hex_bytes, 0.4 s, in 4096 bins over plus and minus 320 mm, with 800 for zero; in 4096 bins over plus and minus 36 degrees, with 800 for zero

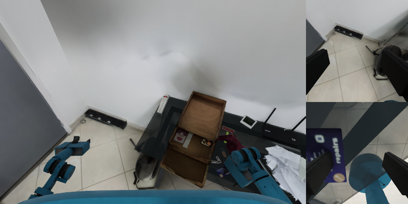R 455 920 298, 2 100 -2, 33 -2 -94, 72. L -437 803 470, -4 65 76, 100 2 4, 72. Base. Camera 935, 0 70 71, 100 0 0

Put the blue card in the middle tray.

8067FE7C17E87FD7FF000800800800800800800000800800800
